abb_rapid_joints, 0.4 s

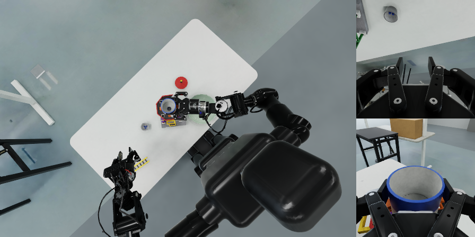R joints 30 -14 40 105 45 -21 17, 428 24 274, 71 67 -22, 69 -72 0, 77. L joints -68 81 -12 -108 76 -36 7, 404 327 274, 60 -22 -77, 34 94 0, 47. Camera 274 85 1173, 8 -6 -99, -69 -73 -1
T_ROB_R: MoveAbsJ [29.5,-14.3,39.5,104.8,44.9,-21.0,16.7], vmax, fine, tool0;
T_ROB_R: g_MoveTo 77.0;
T_ROB_L: MoveAbsJ [-68.2,80.8,-11.9,-107.8,76.2,-35.8,7.2], vmax, fine, tool0;
T_ROB_L: g_MoveTo 46.7;

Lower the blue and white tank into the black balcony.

T_ROB_R: MoveAbsJ [29.2,-14.3,39.1,104.1,44.4,-20.0,16.3], vmax, fine, tool0;
T_ROB_R: g_MoveTo 74.1;
T_ROB_L: g_MoveTo 47.9;
